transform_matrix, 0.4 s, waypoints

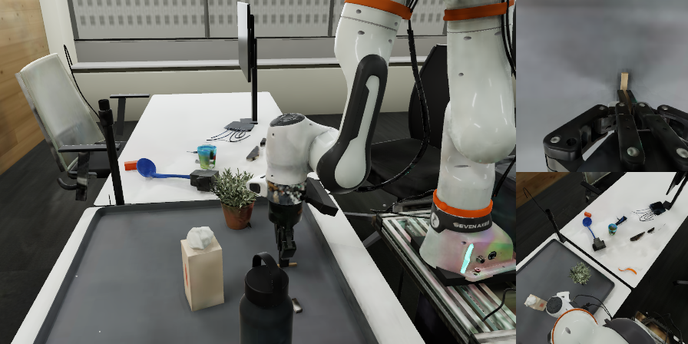R 397 -18 20, 0 0 -100, -2 100 0, 6. Camera 550 759 593, -11 -91 -40, -99 12 0
matrix: -1.000 -0.017 -0.003 0.397 -0.017 1.000 0.002 -0.018 0.003 0.002 -1.000 0.020; gripper: 0.006

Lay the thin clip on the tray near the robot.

matrix: -1.000 -0.008 0.003 0.401 -0.008 1.000 -0.003 -0.019 -0.003 -0.003 -1.000 0.019; gripper: 0.033
